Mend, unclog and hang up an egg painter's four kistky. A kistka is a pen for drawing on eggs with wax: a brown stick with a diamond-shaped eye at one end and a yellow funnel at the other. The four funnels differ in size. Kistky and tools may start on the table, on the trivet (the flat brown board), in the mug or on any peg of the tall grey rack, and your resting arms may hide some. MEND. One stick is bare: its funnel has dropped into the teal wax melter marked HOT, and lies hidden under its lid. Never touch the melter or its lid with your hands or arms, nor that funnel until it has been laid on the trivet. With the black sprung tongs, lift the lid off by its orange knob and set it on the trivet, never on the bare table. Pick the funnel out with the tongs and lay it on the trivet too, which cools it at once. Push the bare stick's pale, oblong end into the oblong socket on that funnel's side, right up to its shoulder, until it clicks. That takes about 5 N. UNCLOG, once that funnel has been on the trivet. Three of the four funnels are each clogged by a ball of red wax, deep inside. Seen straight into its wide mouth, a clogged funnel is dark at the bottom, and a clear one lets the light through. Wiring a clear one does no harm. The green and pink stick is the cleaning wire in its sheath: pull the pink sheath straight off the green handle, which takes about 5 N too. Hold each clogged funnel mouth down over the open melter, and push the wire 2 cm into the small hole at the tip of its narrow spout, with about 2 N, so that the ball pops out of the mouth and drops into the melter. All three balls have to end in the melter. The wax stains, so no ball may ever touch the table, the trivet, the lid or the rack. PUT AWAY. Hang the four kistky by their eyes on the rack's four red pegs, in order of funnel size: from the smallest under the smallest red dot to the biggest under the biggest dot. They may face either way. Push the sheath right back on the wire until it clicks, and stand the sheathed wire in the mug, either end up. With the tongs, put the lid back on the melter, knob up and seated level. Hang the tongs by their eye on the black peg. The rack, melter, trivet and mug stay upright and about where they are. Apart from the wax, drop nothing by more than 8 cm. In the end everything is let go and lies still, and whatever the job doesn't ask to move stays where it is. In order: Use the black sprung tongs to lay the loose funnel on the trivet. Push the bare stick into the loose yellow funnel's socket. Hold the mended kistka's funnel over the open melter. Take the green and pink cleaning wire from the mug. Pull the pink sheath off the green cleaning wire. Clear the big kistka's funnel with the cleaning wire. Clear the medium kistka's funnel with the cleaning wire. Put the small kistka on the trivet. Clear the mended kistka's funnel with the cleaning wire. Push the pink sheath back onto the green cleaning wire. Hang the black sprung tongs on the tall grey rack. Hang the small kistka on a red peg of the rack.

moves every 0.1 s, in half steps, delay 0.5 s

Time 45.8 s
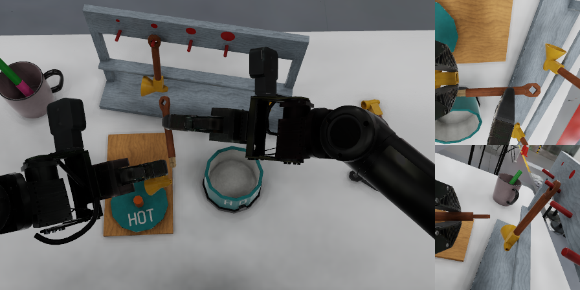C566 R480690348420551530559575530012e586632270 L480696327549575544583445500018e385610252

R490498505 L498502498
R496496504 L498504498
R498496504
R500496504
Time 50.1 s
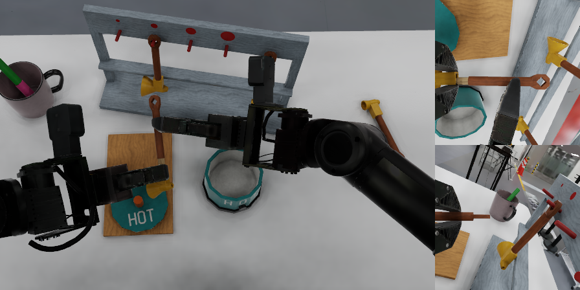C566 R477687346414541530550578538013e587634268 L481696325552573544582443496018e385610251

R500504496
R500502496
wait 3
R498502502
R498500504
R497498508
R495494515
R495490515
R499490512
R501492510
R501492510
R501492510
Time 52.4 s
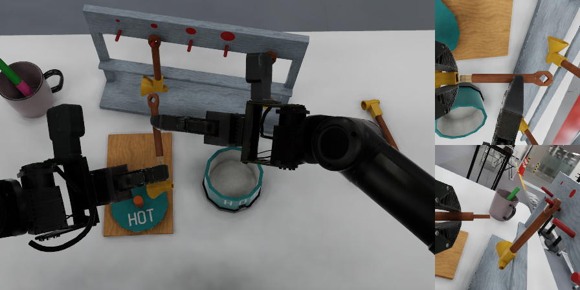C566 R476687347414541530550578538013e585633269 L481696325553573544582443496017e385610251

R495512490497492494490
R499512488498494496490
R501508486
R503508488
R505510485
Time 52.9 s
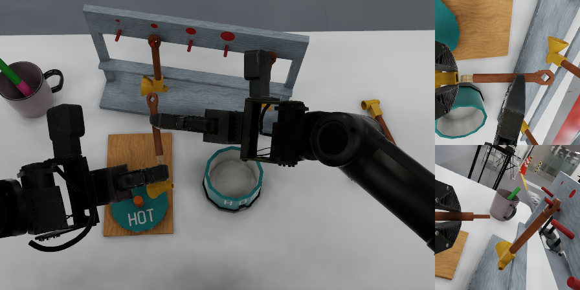C566 R475688347414543527551577538013e584633270 L481696325553573544582443496017e385610251

R504510483
R502510484
R502508484
R502508484
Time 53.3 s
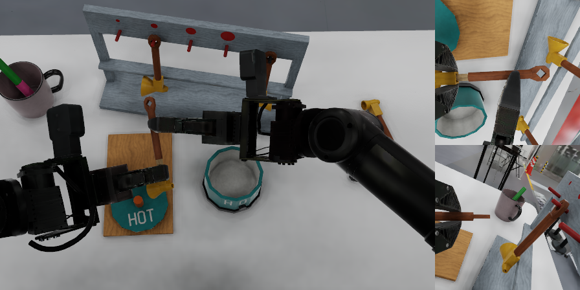C566 R475689345414544525551577539013e584632270 L481696325553573544582443496017e385610251

R502508482
R502510480
R502510478
R502510476
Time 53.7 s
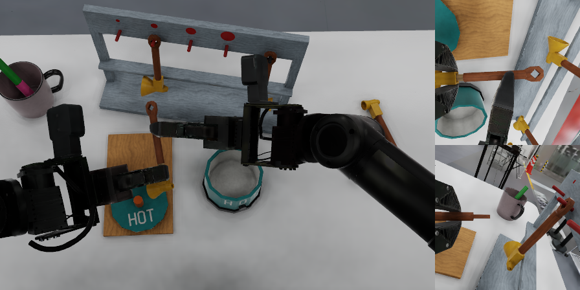C566 R476690344414544525551577539013e585633269 L481696325553573544582443496017e385610251

R502510480
R502510478
R500510480 L498498504
R498510482 L497498506
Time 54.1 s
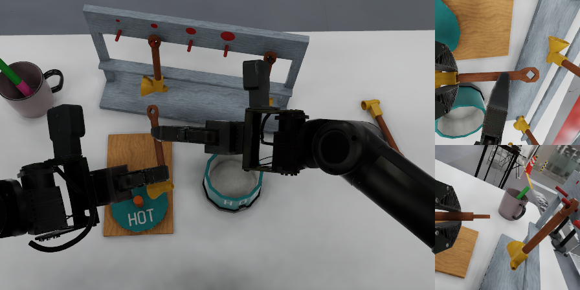C566 R477690341414544526551577539012e587634268 L481696325553573544582443496017e385610251

R498510482 L495498507
R498508484 L495498507
R496508484 L495498509
R496508484 L495498509
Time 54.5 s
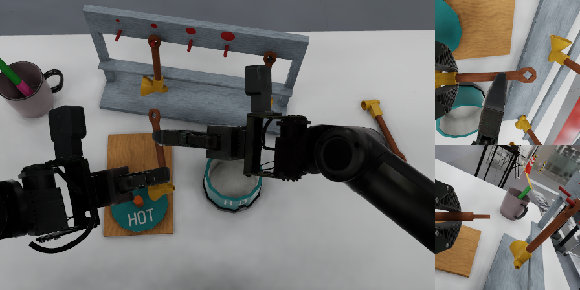C566 R477691341414544527551577539013e588634267 L482697324553573543582443496017e385610251

R498510484 L495498509
R498510484 L495498509
R498510482 L495498509
R498510478 L495498509
R498510482 L495498509
R497508486 L495498509
R493506495 L495496509
R492502503 L495496509
R494502501498498498529 L495498509
R498504496498498498529 L498498504
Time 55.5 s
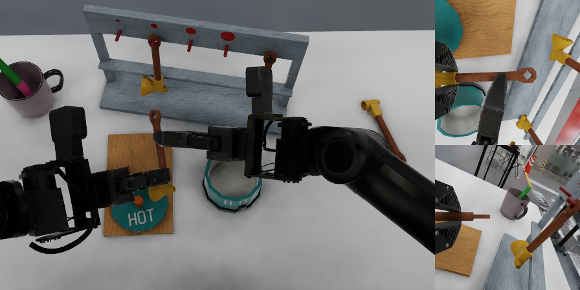C566 R478691340414544527551576539013e588634267 L482697324553573543582443495017e385610251

R499506494498498500525
R500502496500500500510 L502500496
R500504496
R500504496
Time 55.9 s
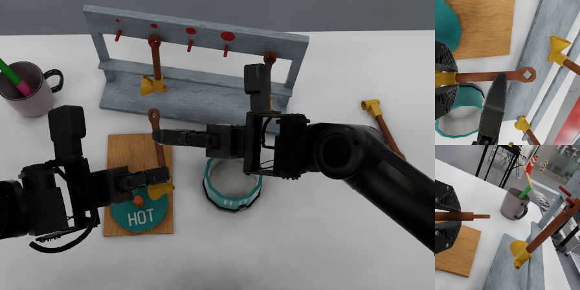C566 R477691341414544526551577539023e587634267 L481696325553573544582443496017e385610251

R502504498
hold
R510498497
R518494494
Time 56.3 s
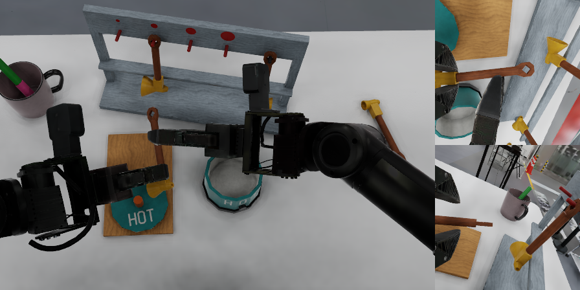C566 R476691341414544525551577539040e587634268 L481696325552573545582443496017e385610251

R533484491
R545474488
R547476489
R541480490
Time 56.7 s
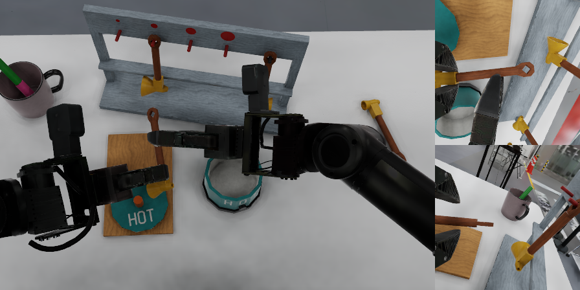C566 R477691340414545525551577539040e589633267 L481696325553573544582443496017e385610251

R536488495 L503498508506498503490
R538494500 L506498516513498505490
R553498503 L510502521517498506490
R569498503 L510504523521498510490
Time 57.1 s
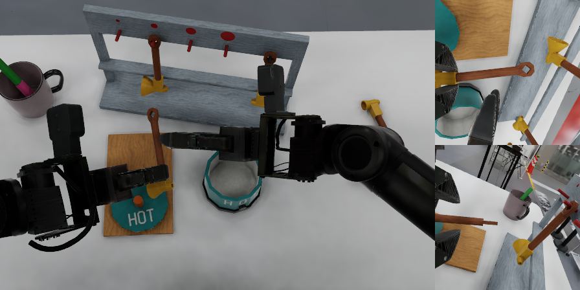C566 R485687338414545525551577539040e594632265 L481696325553573544582443496017e385610251

R563500504 L512504519519498508490
R559500504e522494482 L514504521521498508490
R560500502e520494482 L511504531527498511490
R543500506 L513506535531498513490
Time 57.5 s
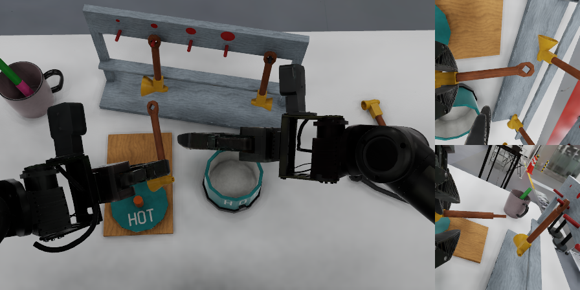C566 R494686337414544525551577539040e601629261 L482695330549569553585448491017e386612252

R517500504 L511508535531496513490
L513508533529496513490
L511508535529496513490
L512506537531496513490e537546504
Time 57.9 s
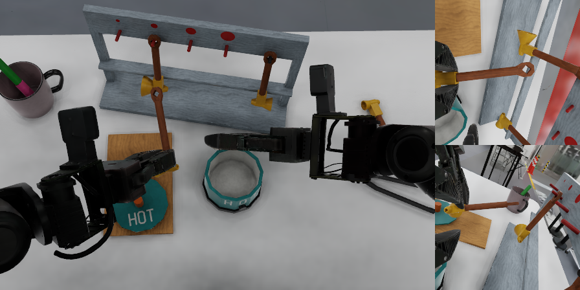C566 R506686338414545525551577539040e605627259 L484694337543561567588457483017e390617254

L510508537529496513490e540548502
L510508537529496511490
L508502539531496511490
L504508522517496506490
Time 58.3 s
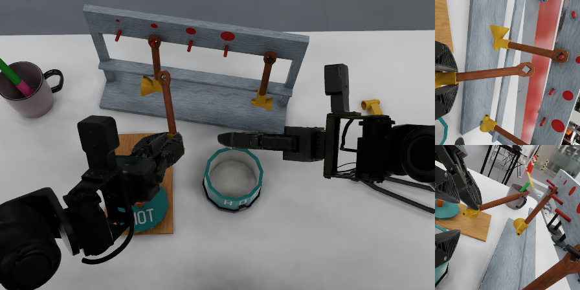C566 R507686338414545525551577539040e606626258 L486693346536546581592471475017e396624256

L504510516513496507490
L504504522517496508490
L506506520517498506490
L501508514513498505490
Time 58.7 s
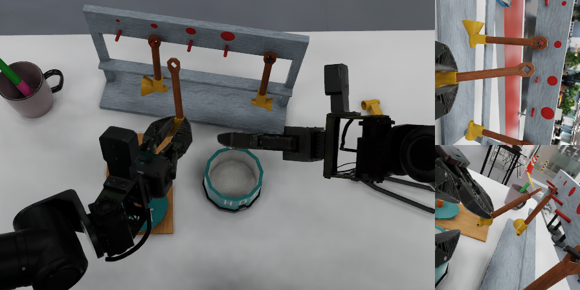C566 R507686338414545525551577539040e606626258 L489692353532531590595483472017e403631258

L501508512511498505490
L503504512511498505490
L503504512511498505490
L503506512511498505490
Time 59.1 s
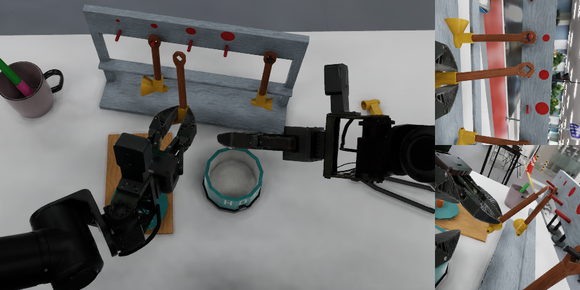C566 R507686338414545525551577539040e606626258 L490692357529521593596491472017e409635259

L501506508506498503490
L498506502
hold
hold
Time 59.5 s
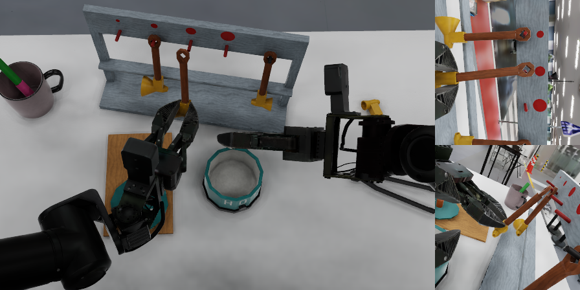C566 R507686338414545525551577539040e606626258 L490692360528514595596497472017e413637259

hold
hold
hold
hold
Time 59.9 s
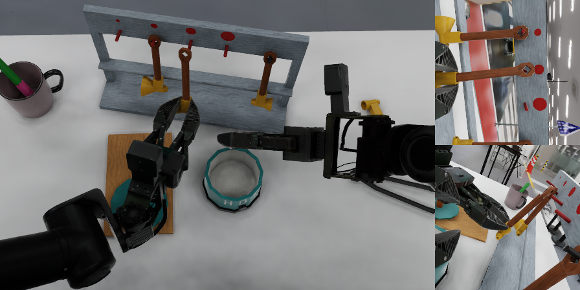C566 R507686338414545525551577539040e606626258 L490692361527513595596498473017e416638260

L506500501
L510502503
L508500501
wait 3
L499502508
L499502512
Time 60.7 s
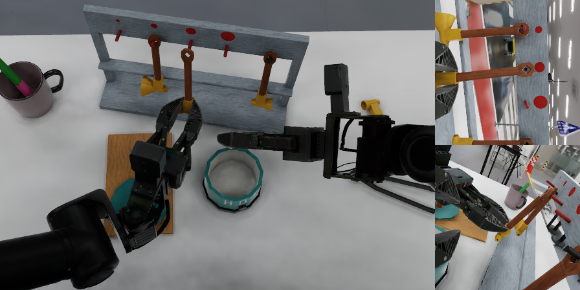C566 R507686338414545525551577539040e606626258 L492693361527513595596498473017e417639260

L500502516
L504502516
L501500514
L501500514
L502500516
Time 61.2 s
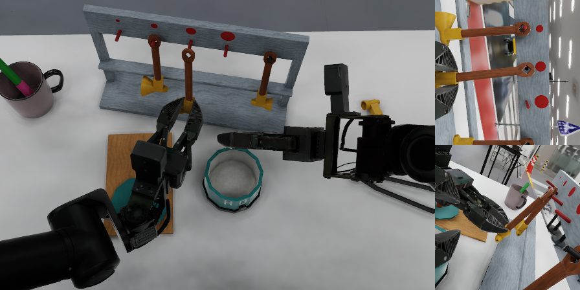C566 R507686338414545525551577539040e606626258 L492693362527513595596498473017e418639260

L501498514
L501500514
L501500514
L501500510
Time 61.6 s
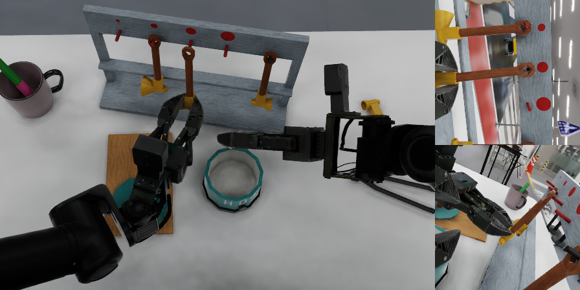C566 R507686338414545525551577539040e606626258 L492694365527513595596498473017e419639261

L500498504
hold
hold
hold
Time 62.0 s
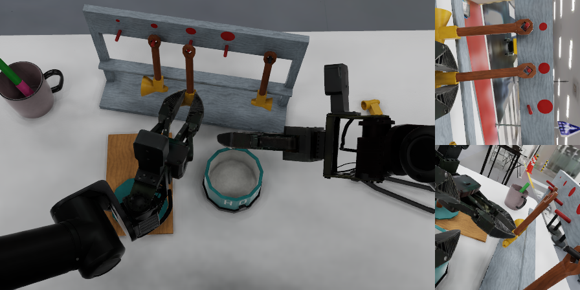C566 R507686338414545525551577539040e606626258 L492694367527513595596498473017e420640261

hold
hold
hold
hold
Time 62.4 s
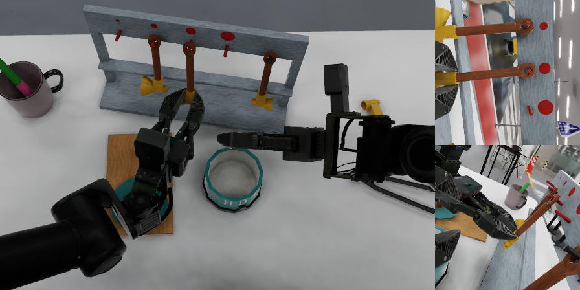C566 R507686338414545525551577539040e606626258 L492694367527513595596498473017e421640261

hold
hold
hold
hold
L500500504
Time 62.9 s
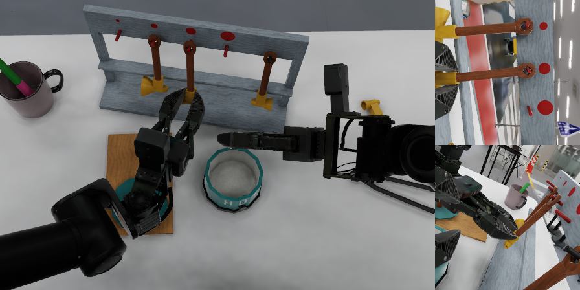C566 R507686338414545525551577539040e606626258 L492694367527513595596498473017e421640261

L501502506
L501502506500500500520
L502500502500500500520
L500500500500500500517
L500500500500500500507
hold
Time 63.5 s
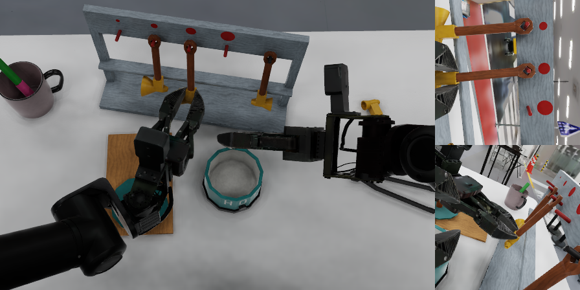C566 R507686338414545525551577539040e606626258 L492694368527513595596498473017e421640261

hold
hold
hold
L497498486
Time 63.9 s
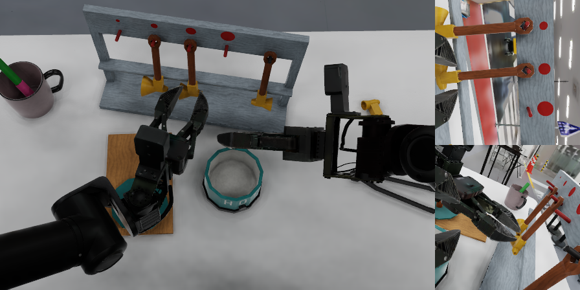C566 R507686338414545525551577539040e606626258 L492694368527513595596498473035e421640262

L493496471
L477496454498500498500
L467494445496498496500
L446496465487496495500
L436498486483496492500
L434492500485494491500e444478477
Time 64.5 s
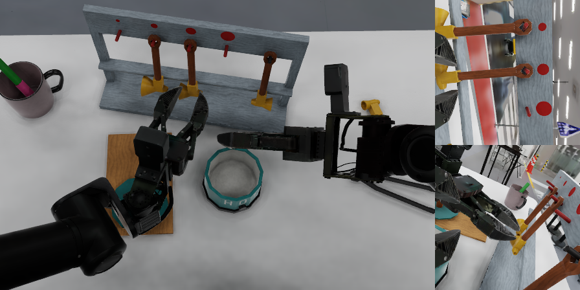C566 R507686338414545525551577539040e606626258 L492693366526513596596498474035e418639261

L434490506485494491500e449478475
L433492509483494490500
L425492511483492492500
L453490509489494495500
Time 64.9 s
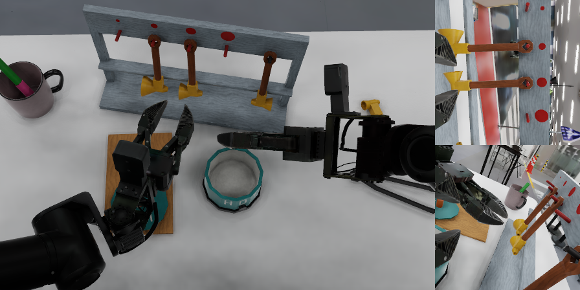C566 R507686338414545525551577539040e606626258 L480692359524520595597491477035e407635257

L455488508489496493500
L443494510485494491500
L419488516483490492500
L453488511489496493500
